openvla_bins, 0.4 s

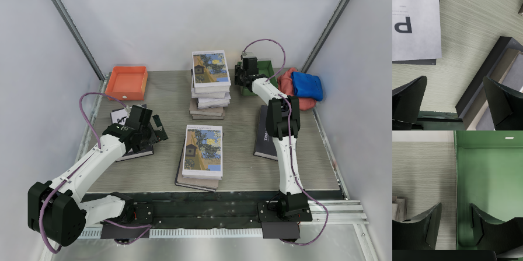R 243 -272 1083, -1 -41 91, 100 -3 0, 43. L -174 41 823, 4 -4 100, 91 -42 -5, 93. Camera 853, -2 -50 -87

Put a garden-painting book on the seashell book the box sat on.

124 129 91 128 124 122 123 134 112 125 138 139 138 255
